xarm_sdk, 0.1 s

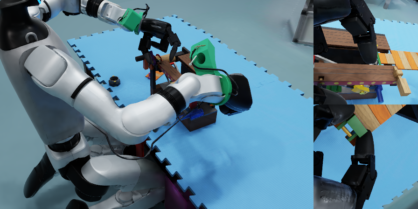R 374 -212 177, 5 59 -81, 100 -8 0, 21, tips 7 72 125, 3 102 118, -42 46 51. L 319 -33 213, -29 -59 -75, -74 64 -22, 52, tips -8 -57 130, -9 -117 125, -46 -48 60. Camera -94 -681 655, 41 67 -62, 85 -53 0
right.set_servo_cartesian([373.7, -211.7, 177.3, -179.8, -36.4, 85.2])
right.set_gripper_position(188)
right.move_thumb(6.7, 71.7, 124.8)
right.move_index(3.5, 102.2, 118.1)
right.move_middle(-42.2, 45.9, 51.0)
left.set_servo_cartesian([318.6, -33.1, 212.9, -163.6, -38.5, -141.3])
left.set_gripper_position(456)
left.move_thumb(-7.8, -56.6, 130.3)
left.move_index(-9.2, -116.6, 125.3)
left.move_middle(-46.1, -47.8, 60.0)

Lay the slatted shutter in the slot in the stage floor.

right.set_servo_cartesian([375.3, -203.4, 177.6, -180.0, -36.3, 85.5])
right.set_gripper_position(0)
right.move_index(3.4, 102.6, 118.2)
right.move_middle(-42.2, 45.9, 50.9)
left.set_servo_cartesian([318.7, -33.2, 212.9, -163.6, -38.5, -141.1])
left.set_gripper_position(508)
left.move_thumb(-7.7, -57.0, 130.3)
left.move_index(-9.0, -115.9, 125.3)
